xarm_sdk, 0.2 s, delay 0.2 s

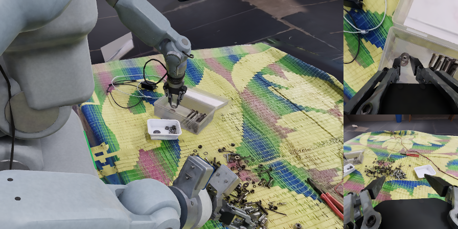R 295 -318 234, 77 24 -59, 29 -96 -2, 101. L 436 340 39, 7 26 -96, 80 -60 -10, 23. Camera -22 -692 809, 32 74 -59, 92 -40 0
right.set_servo_cartesian([295.3, -318.3, 233.8, -178.4, -54.1, 15.5])
right.set_gripper_position(850)
left.set_servo_cartesian([435.6, 339.9, 39.2, -174.2, -14.4, 51.6])
left.set_gripper_position(196)

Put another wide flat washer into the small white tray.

left.set_servo_cartesian([420.2, 308.0, 99.2, -174.8, -9.6, 45.1])
left.set_gripper_position(142)
